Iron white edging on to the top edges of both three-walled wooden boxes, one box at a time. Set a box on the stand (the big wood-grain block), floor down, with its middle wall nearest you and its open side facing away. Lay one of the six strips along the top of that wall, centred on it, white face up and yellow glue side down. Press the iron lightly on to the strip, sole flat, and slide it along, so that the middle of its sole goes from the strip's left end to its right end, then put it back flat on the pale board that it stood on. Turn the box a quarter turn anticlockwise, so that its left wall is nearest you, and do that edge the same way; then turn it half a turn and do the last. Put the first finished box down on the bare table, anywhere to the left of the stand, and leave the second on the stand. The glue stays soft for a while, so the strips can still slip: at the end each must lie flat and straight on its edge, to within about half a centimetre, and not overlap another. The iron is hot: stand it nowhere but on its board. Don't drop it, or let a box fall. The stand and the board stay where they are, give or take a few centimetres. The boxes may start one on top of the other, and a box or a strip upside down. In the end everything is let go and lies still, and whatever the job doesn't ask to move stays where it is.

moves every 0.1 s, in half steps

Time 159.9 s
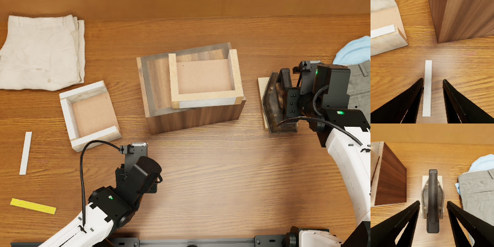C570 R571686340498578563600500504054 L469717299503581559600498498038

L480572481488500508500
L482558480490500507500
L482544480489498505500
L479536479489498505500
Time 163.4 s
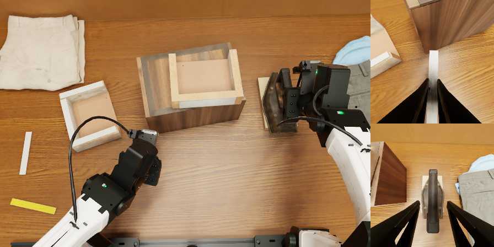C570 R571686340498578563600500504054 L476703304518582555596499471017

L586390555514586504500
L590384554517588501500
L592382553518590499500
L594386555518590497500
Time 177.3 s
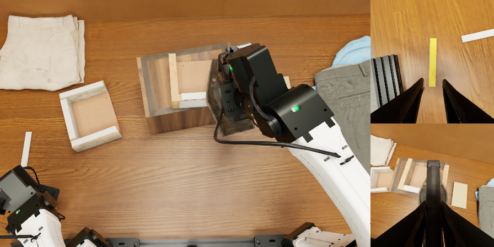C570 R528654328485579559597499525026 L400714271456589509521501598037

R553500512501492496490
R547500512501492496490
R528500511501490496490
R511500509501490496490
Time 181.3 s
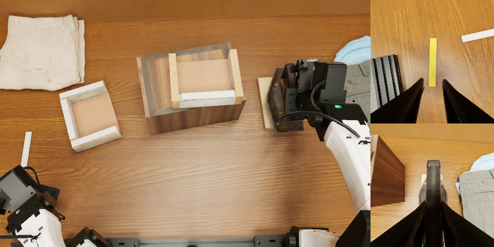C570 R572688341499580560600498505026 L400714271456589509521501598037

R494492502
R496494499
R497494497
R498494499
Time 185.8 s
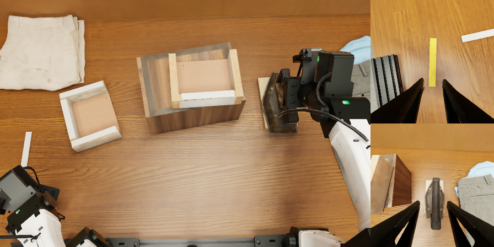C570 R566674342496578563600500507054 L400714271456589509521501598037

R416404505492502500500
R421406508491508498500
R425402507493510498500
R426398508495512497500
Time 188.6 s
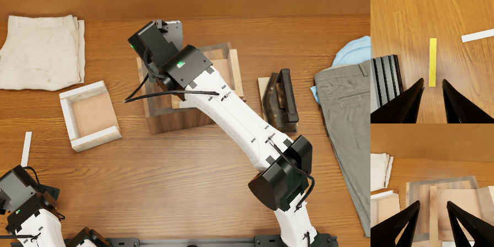C570 R491668354497577563600499506054 L400714271456589509521500598037

R501506498
hold
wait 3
R502504499503500503500
R503508497506498507500
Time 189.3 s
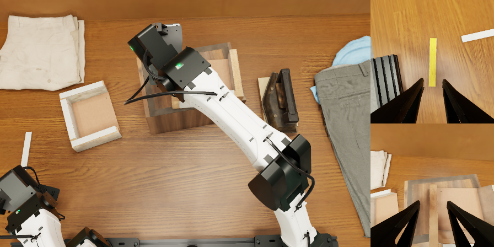C570 R491672354498578562600498506054 L400714271456589509521500598037

R504516499506498507500
R506506498507498509500
R501510504507498509500
R502524506503498503500
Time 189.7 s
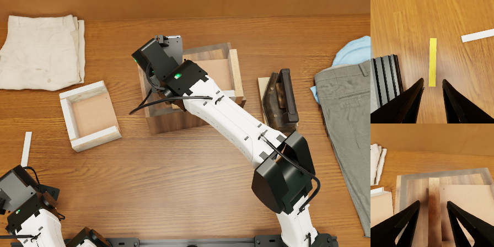C570 R492682354498578562600498506054 L400714271456589509521500598037

R501510504
R499492504
R500482506504498505500
R500480506504498505500
R498480507504498505500
R498480507504498505500
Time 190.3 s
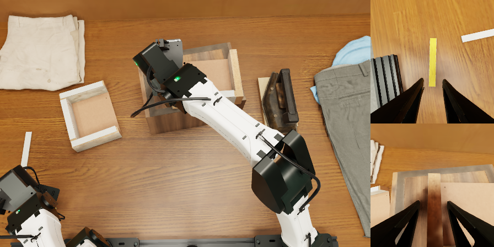C570 R492684354498579562600497506054 L400714271456589509521500598037

R497482505504498505500
R497482503504498505500
R501484502
R502484501
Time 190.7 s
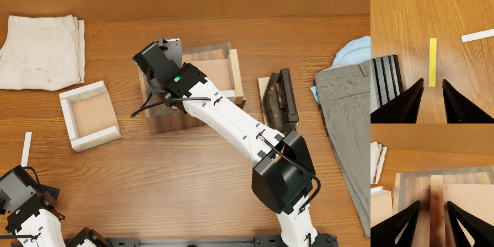C570 R491684354496578562600499507054 L400714271456589509521500598037

R504486501
R504490501
R504496501
hold
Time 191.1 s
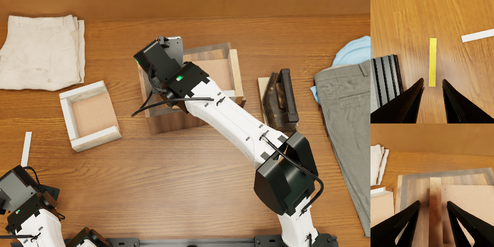C570 R491682354496578563600500507054 L400714271456589509521500598037

hold
hold
hold
hold
R500502500500500500460
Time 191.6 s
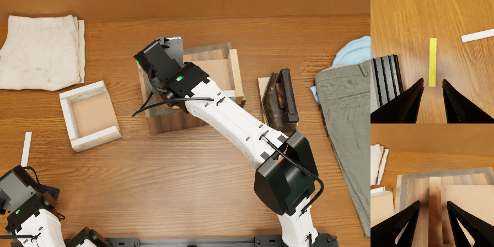C570 R491682354496578563600500507043 L400714271456589509521500598037

R500500500500500500460
R500500500500500500468
R498500501500500500483
R498500501500500500483
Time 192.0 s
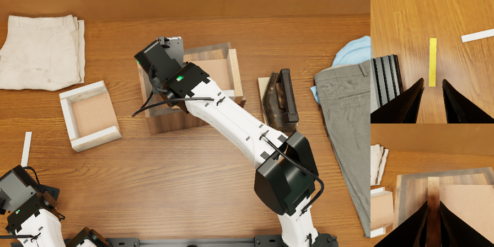C570 R491682354496578563600500507018 L400714271456589509521500598037

R498500501500500500483
R493456506505500503490 L496522499
R489412511508500506490 L492542500
R489378505513492509490 L494560493
R489362505520484511490 L505574480492500492500
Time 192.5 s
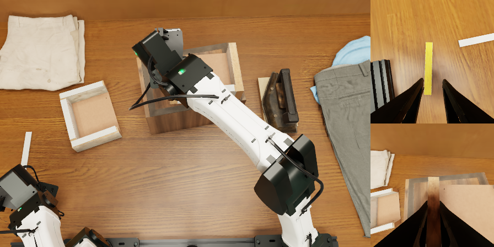C570 R490673353492577563600502509018 L397718274454588512521498598037

R502426479510460499490 L507564479492500492500
R510464462507440494490 L511554480494500493500
R512478453506426490490 L512536482495500495500
R509486450505418488490 L512526482495500495500
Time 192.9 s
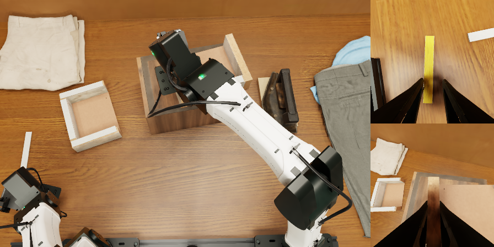C570 R493670348477578558594502534018 L397724273455589510521499598037

R502482454508412492490 L512520482495502495500
R500476454509408495490 L510518483495500495500
R505470457512406499490 L510518483495500495500
R507468459513404501490 L510516483495500497500
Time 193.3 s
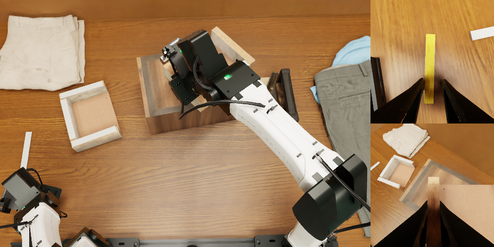C570 R496671342457580543572501569018 L397725272456589510521500598037

R506466469515404502490 L509514487
R502462479518402503490 L507510490
R504458484519402507490 L507510490
R504458493522400511490 L507510490
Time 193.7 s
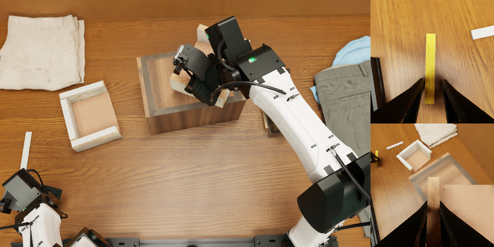C570 R502670337445581520538503593018 L397725272456589510521500598037

R507474496520406511490 L507510490
R506482498520410513490 L507510490
R497518497516432514490 L507510490
R490550494510450514490 L507510490
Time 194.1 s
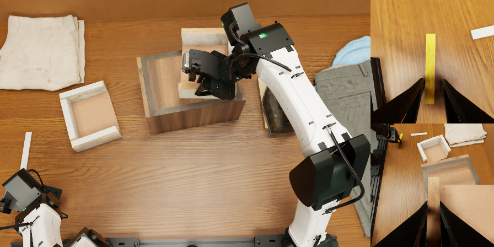C570 R507672335441581500502502600018 L397725272455589510521500598037

R488558493505468511490 L507510490
R488562493500480508490 L507510490
R488548501500488508490 L507510490
R488534501500492508490 L507510490
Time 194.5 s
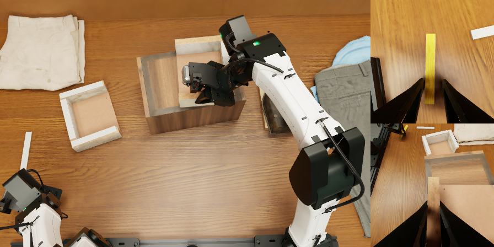C570 R507681334441580496494500600018 L397725272455589510521500598037

R488518501500494508490 L507510490
R489512499498494507490 L507510490
R491510498497496505490 L507510490
R491510498497496505490 L507510490
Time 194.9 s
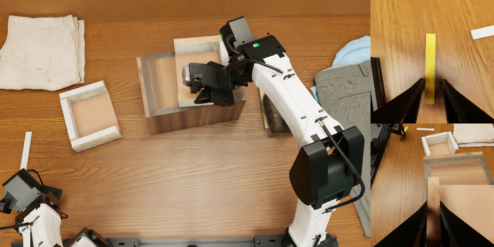C570 R506682335439579496493500600018 L397725272455589510521500598037

R491510498497496505490 L507510490
R493510498497496503490 L507510490
R493508498 L507510490
R493508498 L507510490
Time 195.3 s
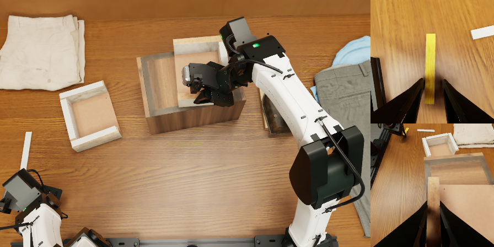C570 R506682335438578496493500600018 L397725272455589510521500598037

R496508499 L507510490
R498508499 L507510490
R498508501 L507510490
R500506500 L507510490
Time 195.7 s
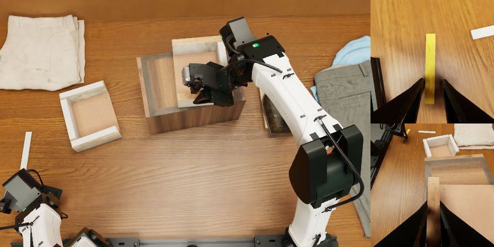C570 R506682335437578495492500600018 L397725272455589510521500598037

R501506502 L507510490
R501506502 L507510490
R501506502 L507510490
R501506502 L507510490
R502504499499500498539 L507510490497500497473
R502502499499500498539 L507510490497500497473
R502500499499500498527 L509510495498500494488
